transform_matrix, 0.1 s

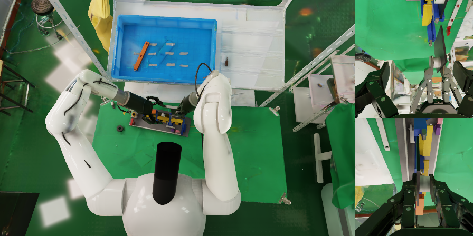R 416 -53 259, 6 34 -94, -98 19 0, 18. L 391 23 289, -10 -69 -71, 99 -16 2, 88. Camera 40 -42 1347, 30 -1 -95, -1 -100 1
right matrix: -0.183 -0.981 0.062 0.416 -0.921 0.193 0.337 -0.053 -0.343 0.005 -0.939 0.259; gripper: 0.018
left matrix: 0.126 0.987 -0.101 0.391 0.704 -0.161 -0.692 0.023 -0.699 0.016 -0.715 0.289; gripper: 0.088

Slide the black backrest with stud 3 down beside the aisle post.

right matrix: -0.182 -0.981 0.061 0.415 -0.919 0.192 0.344 -0.051 -0.349 0.007 -0.937 0.254; gripper: 0.000
left matrix: 0.128 0.987 -0.102 0.391 0.703 -0.162 -0.692 0.023 -0.699 0.017 -0.715 0.289; gripper: 0.089
